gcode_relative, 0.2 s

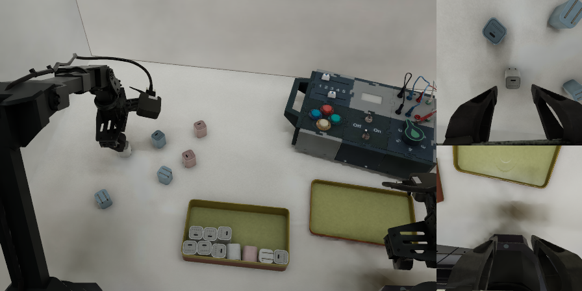R 105 -297 143, 0 0 -100, 1 -100 0, 52. L 429 281 65, 0 0 -100, -100 -3 0, 53. Camera -110 44 820, 57 0 -82, 0 -100 0

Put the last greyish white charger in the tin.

T1 G91 G1 X0.0 Y0.0 Z0.0 A0.0 B0.0 C0.0 S51.9
T2 G91 G1 X0.7 Y2.4 Z-9.9 A-0.1 B0.2 C-1.0 S51.8
